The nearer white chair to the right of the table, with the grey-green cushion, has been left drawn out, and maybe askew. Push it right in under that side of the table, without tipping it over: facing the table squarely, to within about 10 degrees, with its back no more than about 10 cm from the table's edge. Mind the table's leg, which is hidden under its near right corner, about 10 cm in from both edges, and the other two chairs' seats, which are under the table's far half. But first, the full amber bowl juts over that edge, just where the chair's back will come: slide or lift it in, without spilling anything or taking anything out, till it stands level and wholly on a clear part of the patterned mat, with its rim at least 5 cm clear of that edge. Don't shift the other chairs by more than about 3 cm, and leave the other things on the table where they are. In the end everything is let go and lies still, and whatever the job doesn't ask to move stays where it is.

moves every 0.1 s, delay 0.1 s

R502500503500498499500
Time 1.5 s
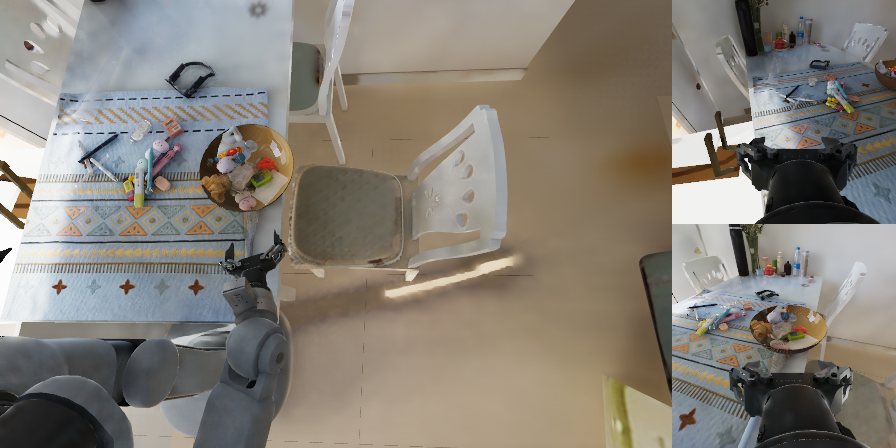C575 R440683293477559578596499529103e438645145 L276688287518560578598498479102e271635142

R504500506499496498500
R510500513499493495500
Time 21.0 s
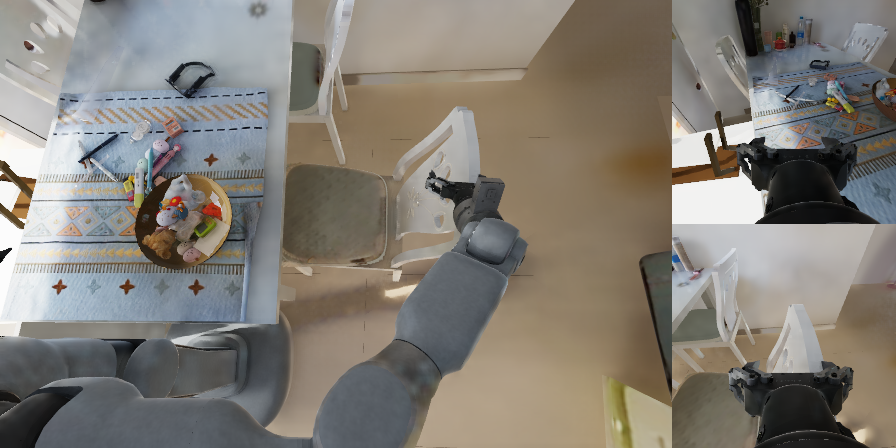C575 R559682332506567574600500492103e501595214 L276688287518560578598498479102e271635142

R467496507502496504500
R466496508502496503500
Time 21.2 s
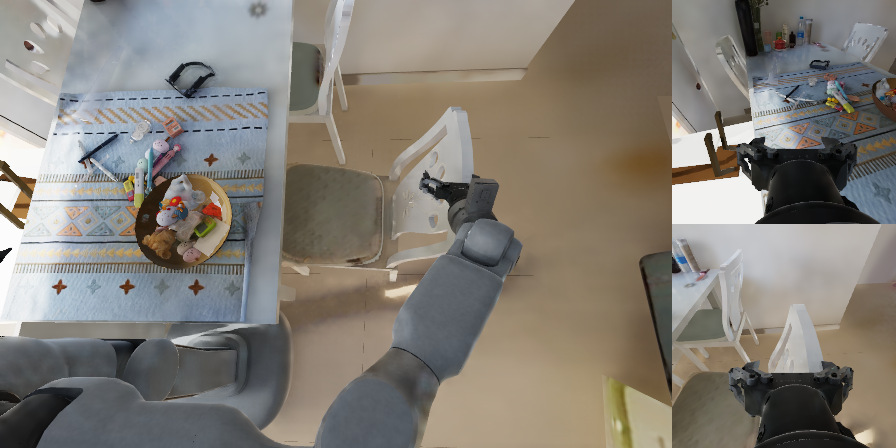C575 R556682332504567574600501493103e501596211 L276688287518560578598498479102e271635142

R466496508502496503500
R466496508501496503500
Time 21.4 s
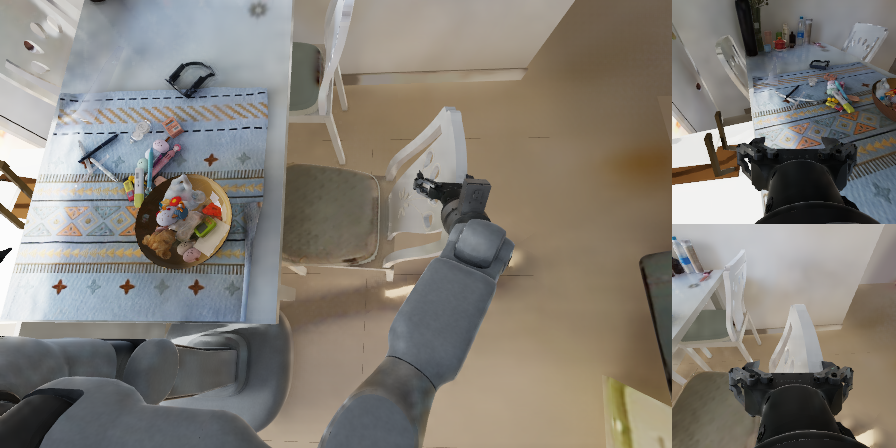C575 R552682332504566575600502494103e501597208 L276688287518560578598498479102e271635142

R466496508501497502500
R466496508502497502500
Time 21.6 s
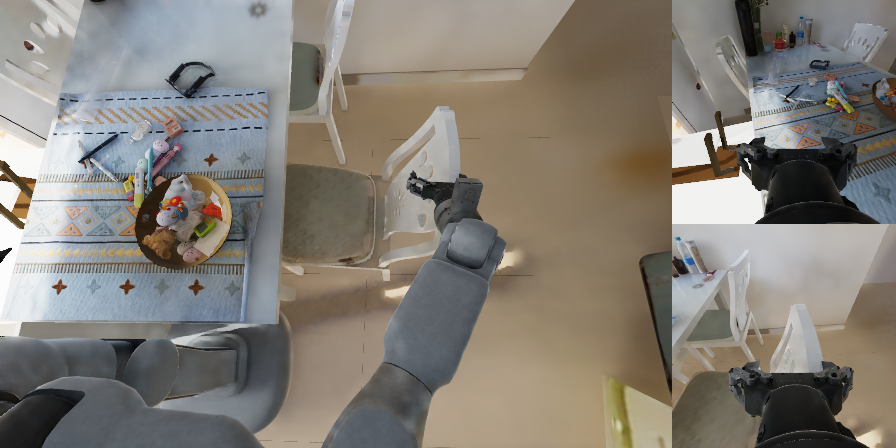C575 R548682332504567574600502494103e500599205 L276688287518560578598498479102e271635142

R465495508502496502500
R465495508501496502500
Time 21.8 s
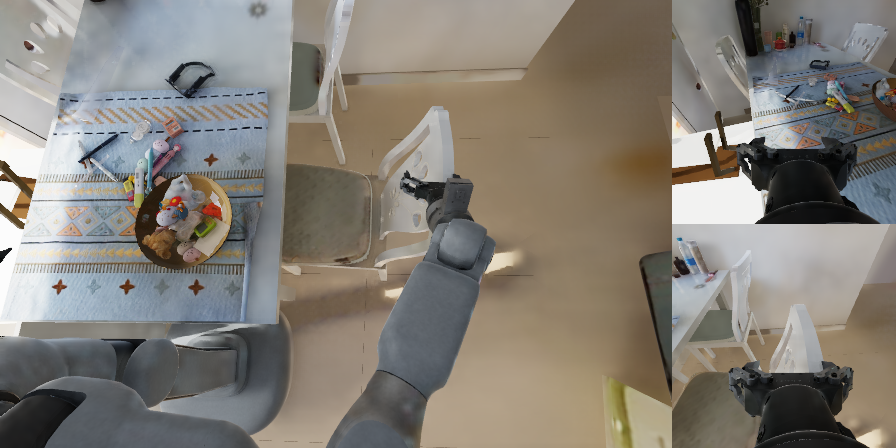C575 R544682332503566575600502494103e500600202 L276688287518560578598498479102e271635142

R465495508501497502500
R466495508501497502500
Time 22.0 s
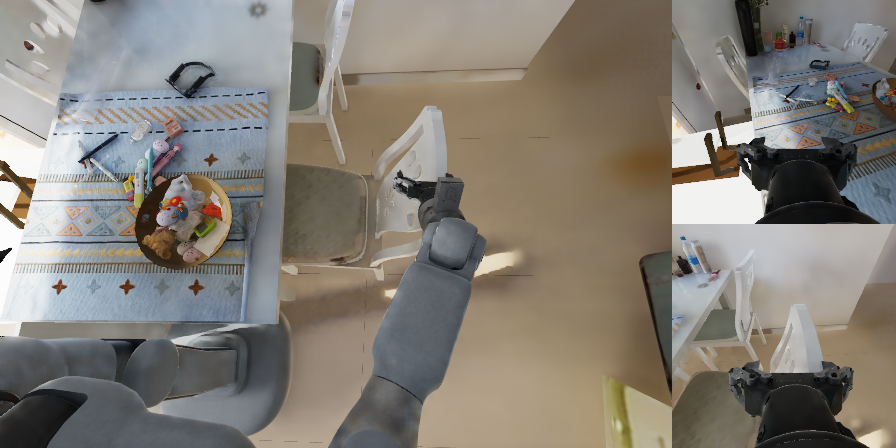C575 R540682333503567574600502494103e500601200 L276688287518560578598498479102e271635142

R466495507502497502500
R466495507502497502500
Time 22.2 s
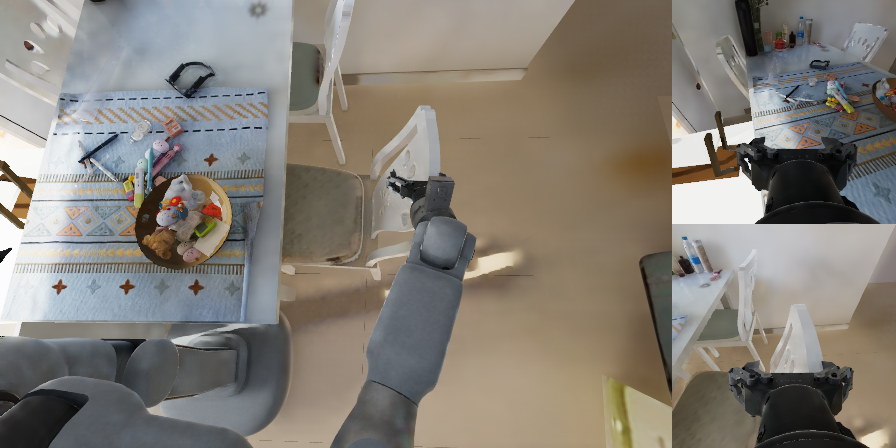C575 R536682333503567575600502494103e499603198 L276688287518560578598498479102e271635142

R466496507501497502500
R466496507501496502500
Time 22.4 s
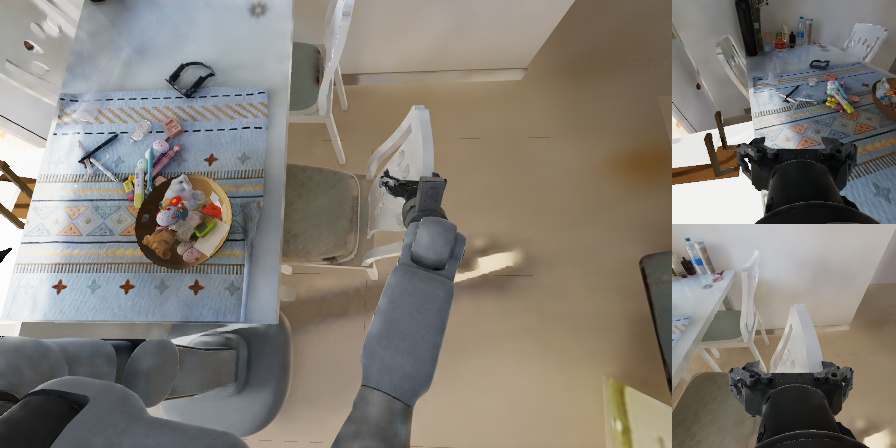C575 R533682334503567575600502494103e499603197 L276688287518560578598498479102e271635142

R465495506501496502500
R465496506501497502500
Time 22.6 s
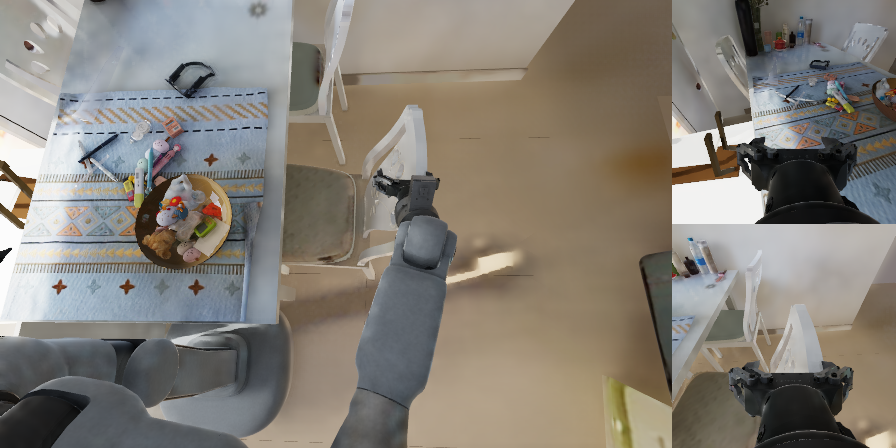C575 R529682334502567575600502495103e499604196 L276688287518560578598498479102e271635142

R466496506501497502500
R473496505501497502500
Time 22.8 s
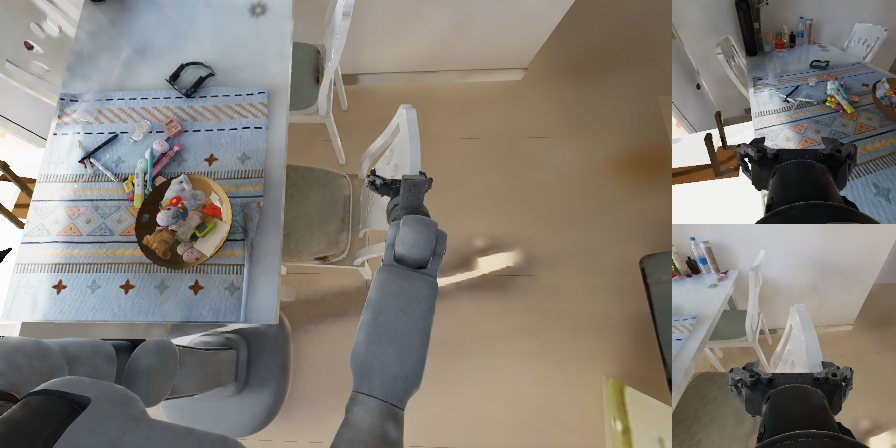C575 R525682334502567575600502495103e498604195 L276688287518560578598498479102e271635142

R475496505501497502500
R476496505501497501500
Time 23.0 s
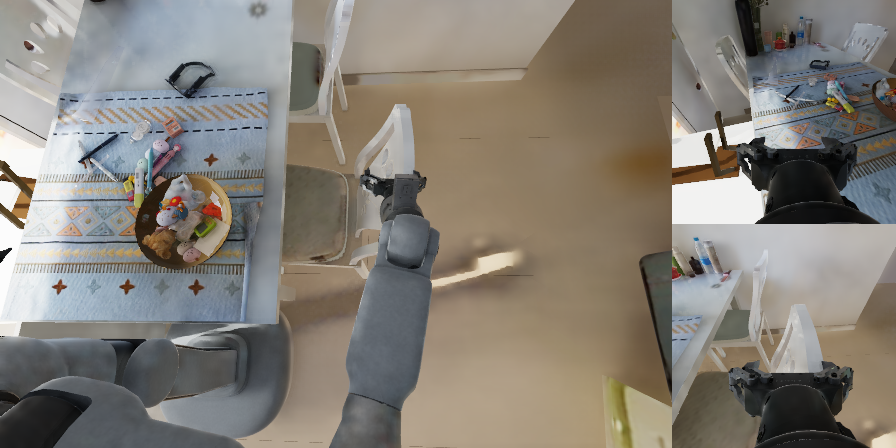C575 R522682335502567575600502495103e498605194 L276688287518560578598498479102e271635142

R476496505501497502500
R477496505501497502500
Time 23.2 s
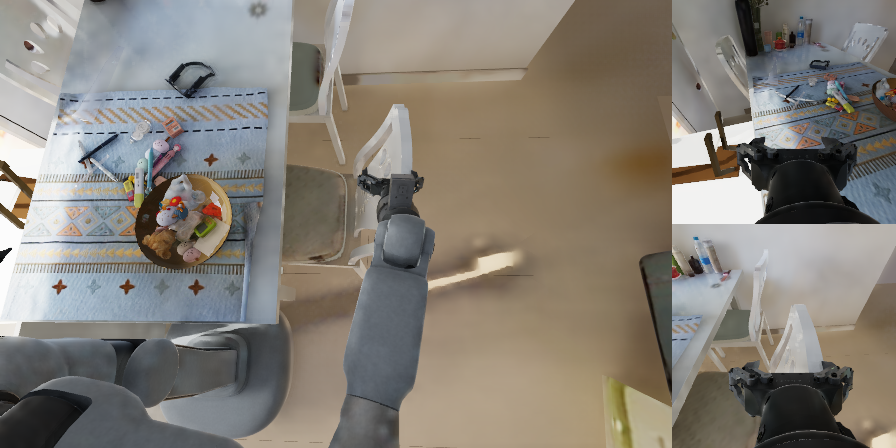C575 R520682335502567575600502495103e498605194 L276688287518560578598498479102e271635142

R478496504501497502500
R480496504501497502500
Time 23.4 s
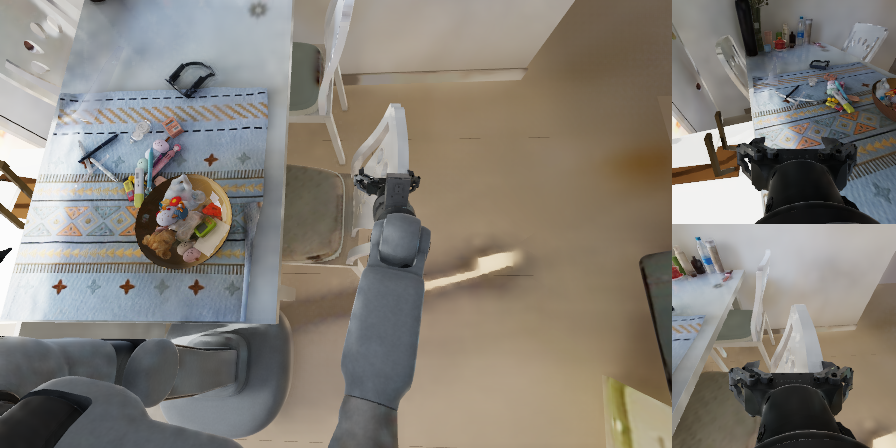C575 R519682335502567575600502495103e498605194 L276688287518560578598498479102e271635142

R480496504501497502500
R480496504501498502500
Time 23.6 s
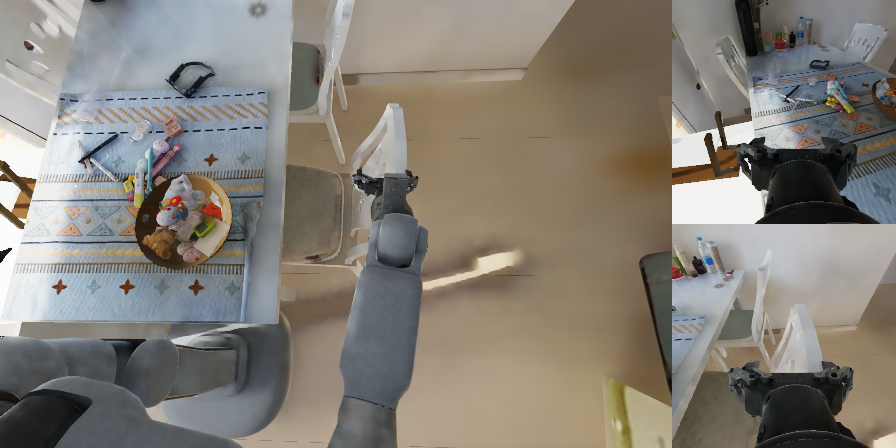C575 R518682335502567575600502496103e498605193 L276688287518560578598498479102e271635142

R481496504501498502500
R481496504501497502500
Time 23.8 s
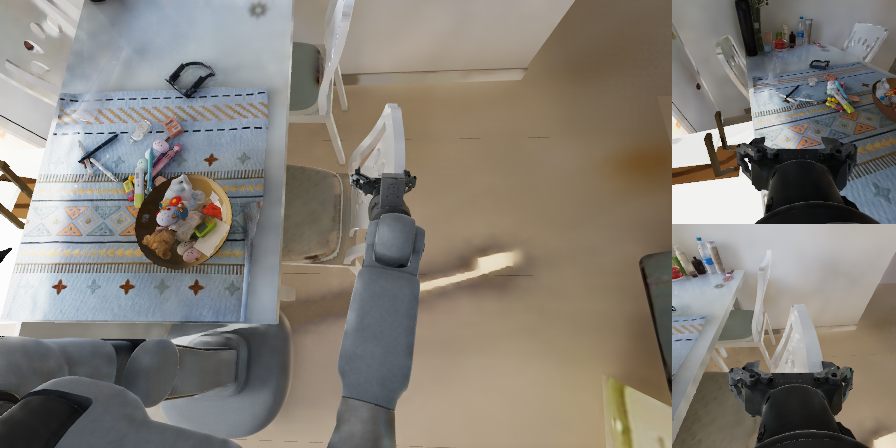C575 R517682335502566575600502495103e498605193 L276688287518560578598498479102e271635142

R481496504501497502500
R482496504501497502500
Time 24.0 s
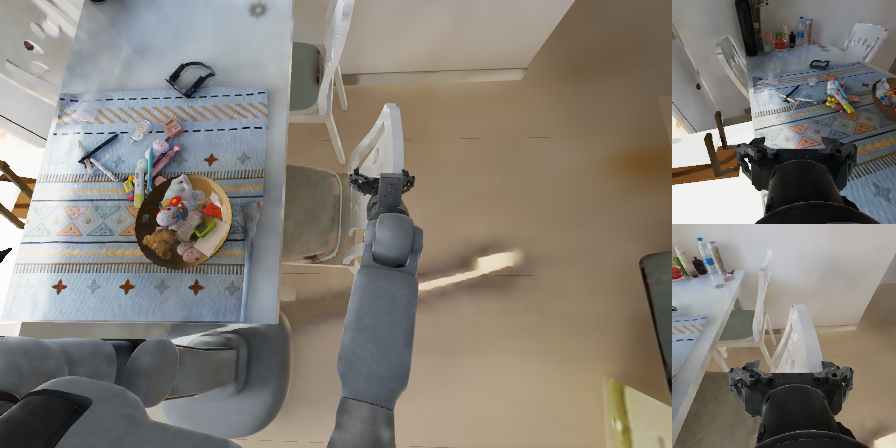C575 R516682335502566575600502495103e498605193 L276688287518560578598498479102e271635142

R484496503501497502500
R486497503501497501500
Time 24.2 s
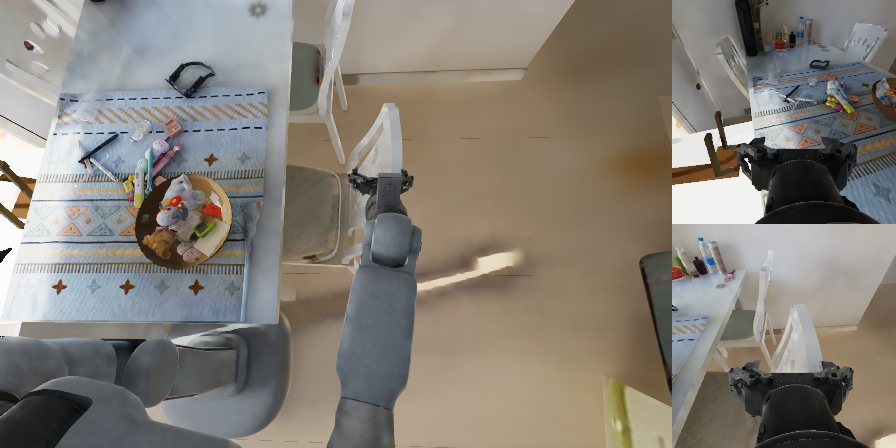C575 R516682335501566575600503496103e498605193 L276688287518560578598498479102e271635142

R487497503e501495502
R487496503
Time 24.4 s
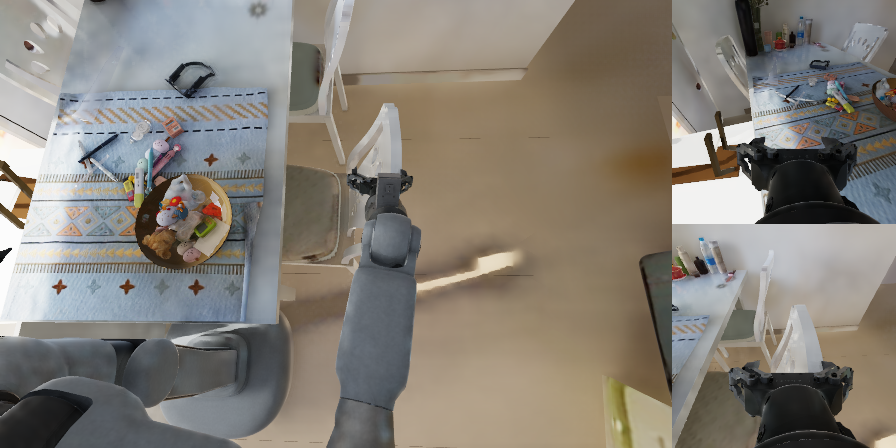C575 R515682335501566575600502496103e498605193 L276688287518560578598498479102e271635142

R487497504
R487497504
